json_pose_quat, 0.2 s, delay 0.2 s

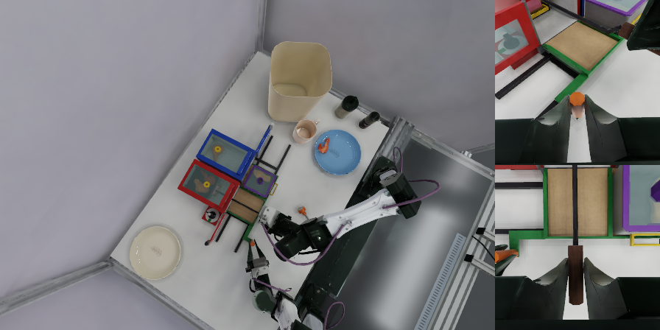R 318 89 96, 74 6 -67, 9 -100 0, 18. L 317 200 63, 72 -68 -15, -68 -73 0, 16. Camera 405 95 986, 10 -15 -98, -84 -54 0
{"right": {"position": [0.318, 0.089, 0.096], "rotation": [0.016, -0.912, -0.041, -0.409], "gripper": 0.018}, "left": {"position": [0.317, 0.200, 0.063], "rotation": [0.240, 0.705, -0.280, 0.606], "gripper": 0.016}}

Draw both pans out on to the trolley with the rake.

{"right": {"position": [0.311, 0.087, 0.084], "rotation": [0.005, -0.914, -0.042, -0.403], "gripper": 0.000}, "left": {"position": [0.316, 0.200, 0.061], "rotation": [0.242, 0.708, -0.281, 0.601], "gripper": 0.009}}
